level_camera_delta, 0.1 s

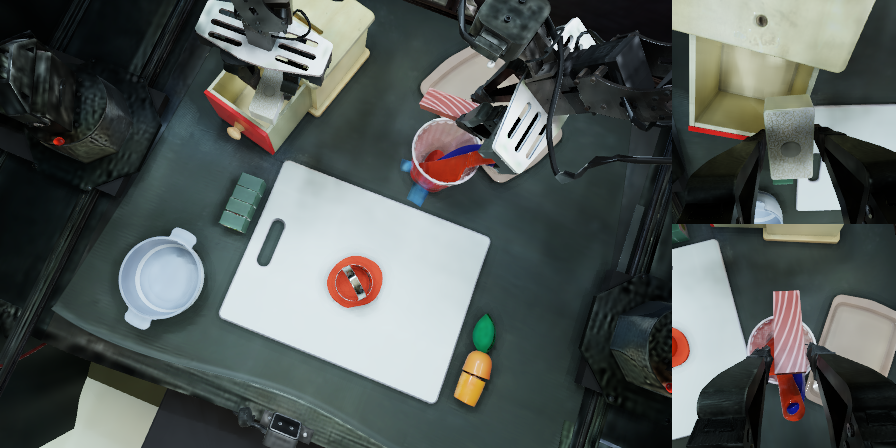R 162 465 201, -41 86 29, 56 -1 83, 24. L -79 547 268, -1 100 1, 94 1 -34, 35. Camera 697, 1 99 15, 100 -1 0

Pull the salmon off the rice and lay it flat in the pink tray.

R528504522502492509494 L490499514501513499465
